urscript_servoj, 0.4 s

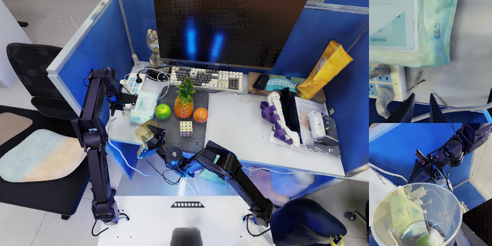R joints 61 136 67 80 16 -67, 334 181 125, 71 68 17, 23 -45 86, 76. L joints 3 132 132 -80 9 102, 486 317 104, 12 -15 -98, -98 13 -14, 19. Camera -116 19 902, 54 -1 -84, 0 -100 1
servoj([1.0581, 2.3681, 1.1773, 1.4010, 0.2802, -1.1621]) # right
rq_move(34) # right
servoj([0.0550, 2.3097, 2.3056, -1.4045, 0.1492, 1.7867]) # left
rq_move(200) # left

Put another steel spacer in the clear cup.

rq_move(153) # right
servoj([0.0622, 2.4249, 2.3294, -1.3188, 0.0512, 2.0593]) # left
rq_move(199) # left
